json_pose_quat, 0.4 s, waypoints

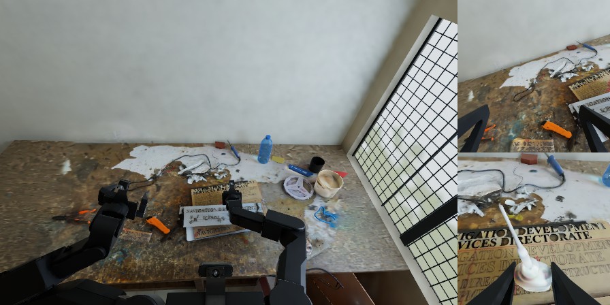R 602 -61 80, 85 8 -53, 9 -100 0, 38. L 342 305 456, 94 1 -35, -11 -95 -30, 99. Camera -93 -7 1095, 70 -4 -71, -1 -100 4
{"right": {"position": [0.602, -0.061, 0.080], "rotation": [0.024, -0.873, -0.039, -0.485], "gripper": 0.038}, "left": {"position": [0.342, 0.305, 0.456], "rotation": [0.094, -0.813, 0.130, -0.560], "gripper": 0.099}}

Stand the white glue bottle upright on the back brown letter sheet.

{"right": {"position": [0.604, -0.055, 0.062], "rotation": [0.023, -0.874, -0.039, -0.484], "gripper": 0.033}, "left": {"rotation": [0.095, -0.812, 0.131, -0.560]}}
